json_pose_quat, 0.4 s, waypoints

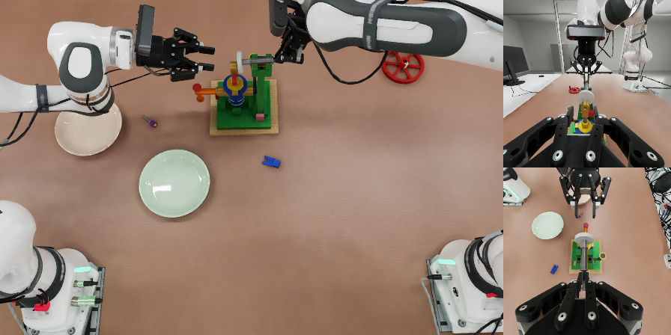R 486 -55 260, 1 38 -93, 100 1 1, 12. L 489 118 254, -1 -97 -25, -100 1 1, 45. Camera -66 13 1039, 33 1 -94, -2 -100 -2
{"right": {"position": [0.486, -0.055, 0.260], "rotation": [0.132, -0.690, -0.698, -0.140], "gripper": 0.012}, "left": {"position": [0.489, 0.118, 0.254], "rotation": [0.439, 0.557, -0.560, 0.429], "gripper": 0.045}}

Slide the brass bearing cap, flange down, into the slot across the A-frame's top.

{"right": {"position": [0.486, -0.048, 0.252], "rotation": [0.125, -0.695, -0.698, -0.122], "gripper": 0.000}, "left": {"position": [0.489, 0.117, 0.254]}}
